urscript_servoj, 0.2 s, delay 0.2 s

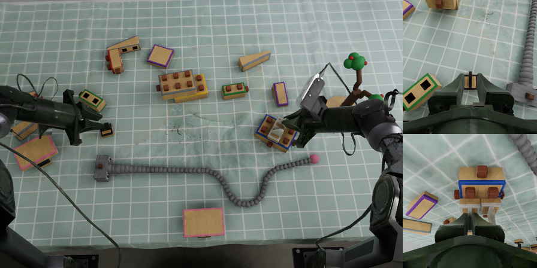R joints -13 99 -53 54 50 -108, 350 -243 74, 33 54 -77, -85 53 1, 5. L joints 14 109 -68 -47 65 -65, 367 244 71, 16 -63 -76, -97 -24 0, 19. Camera 3 -12 856, 38 -1 -93, -3 -100 0
servoj([-0.2325, 1.7310, -0.9222, 0.9436, 0.8695, -1.8934]) # right
rq_move(241) # right
servoj([0.2416, 1.8988, -1.1858, -0.8188, 1.1268, -1.1259]) # left
rq_move(205) # left

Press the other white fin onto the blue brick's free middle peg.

servoj([-0.2315, 1.7441, -0.9106, 0.9249, 0.8552, -1.9037]) # right
rq_move(255) # right
rq_move(206) # left
